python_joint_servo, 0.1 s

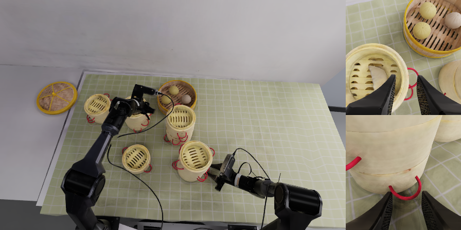R joints -10 109 -23 -77 -57 9, 268 -154 21, 37 78 -51, 90 -43 0, 36. L joints -16 110 -103 -1 53 2, 497 170 191, 52 -14 -84, -28 -96 -1, 27. Camera 76 19 926, 46 2 -89, 7 -100 1
right.servo_j([-0.171, 1.908, -0.397, -1.350, -0.996, 0.152])
right.gripper.move(0.036)
left.servo_j([-0.274, 1.924, -1.798, -0.013, 0.928, 0.032])
left.gripper.move(0.027)

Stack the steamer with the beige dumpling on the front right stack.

right.gripper.move(0.000)
left.servo_j([-0.268, 1.937, -1.749, -0.019, 0.883, 0.034])
left.gripper.move(0.028)
